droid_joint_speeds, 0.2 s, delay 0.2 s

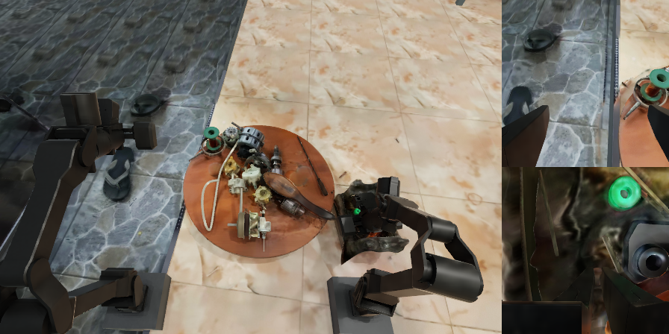R joints -15 84 31 -26 -4 -23, 227 -356 -18, 20 2 -98, 15 -99 1, 4. L joints 1 69 74 -43 1 0, 352 313 295, 79 0 -62, 1 -100 1, 69. Camera -100 -8 823, 55 1 -84, 2 -100 0

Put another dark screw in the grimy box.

[0.01, -0.02, 0.01, -0.02, 0.02, 0.01, 0.79, 0.00, 0.00, 0.00, 0.00, 0.00, 0.00, 0.19]
